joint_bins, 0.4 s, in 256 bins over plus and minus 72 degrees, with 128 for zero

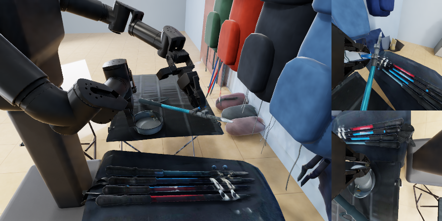R joints -49 -15 87 -96 54 -11 85, 292 60 80, 12 -2 -99, -5 100 -2, 13. L joints -69 31 -87 -63 -20 -26 -21, 579 7 194, 33 -69 -65, -38 53 -76, 18. Camera 384 -659 627, 7 83 -56, 100 -8 0

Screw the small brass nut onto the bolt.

119 122 136 115 145 124 127 0 128 128 128 128 128 128 128 0
